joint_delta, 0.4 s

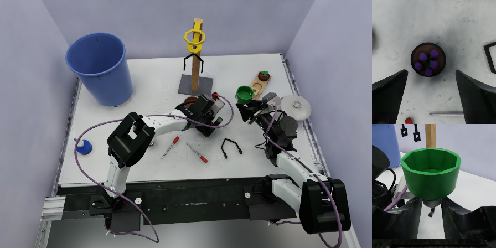R joints 2 58 14 53 -32 5, 314 -205 224, 82 55 14, 56 -83 0, 31. L joints -51 117 79 -14 1 1, 316 -74 43, 39 -48 -79, -78 -63 0, 77. Camera -158 35 957, 47 -2 -88, -5 -100 0

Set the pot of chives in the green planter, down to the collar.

R500500500500500500469 L499531516536496503501
